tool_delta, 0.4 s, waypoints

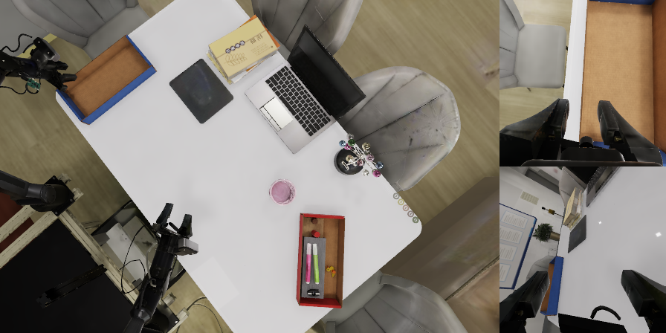R -221 921 -65, 21 32 92, 37 85 -38, 85. L -624 974 408, 34 90 29, 65 1 -76, 32. Camera 1063, 0 100 9, 100 0 0

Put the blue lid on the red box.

R465477462523496534501 L500500500500500500500
